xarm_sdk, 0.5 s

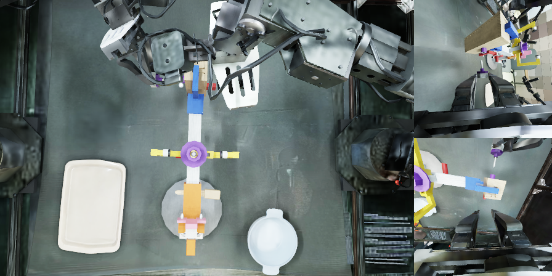R 138 -61 236, -1 4 -100, 99 14 -1, 27. L 158 82 163, -64 -49 -59, -70 6 71, 27. Camera -3 -2 699, 7 -5 -100, 0 -100 5
right.set_servo_cartesian([138.1, -60.7, 235.9, -179.6, -2.1, 98.2])
right.set_gripper_position(332)
left.set_servo_cartesian([158.4, 82.5, 163.5, 129.9, -22.5, -70.2])
left.set_gripper_position(336)

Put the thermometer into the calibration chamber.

right.set_servo_cartesian([138.1, -60.7, 236.1, -179.6, -2.2, 98.2])
right.set_gripper_position(344)
left.set_servo_cartesian([158.9, 70.8, 170.2, 129.5, -23.5, -70.2])
left.set_gripper_position(0)
